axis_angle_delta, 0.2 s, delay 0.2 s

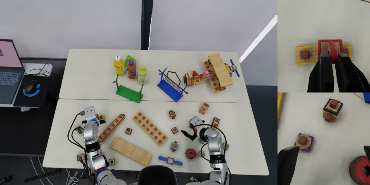R 325 -195 76, 53 54 -66, 71 -70 -1, 81. L 368 313 73, 61 16 -78, 27 -96 2, 6. Camera 41 49 1048, 44 2 -90, 2 -100 -2

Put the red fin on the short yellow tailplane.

right position: 0.1 -1.0 0.1; rotation: 0.06 -0.20 -0.98 0.9; gripper: 8.1
left position: 0.0 0.5 -0.7; rotation: 0.39 0.29 0.87 2.3; gripper: 0.0
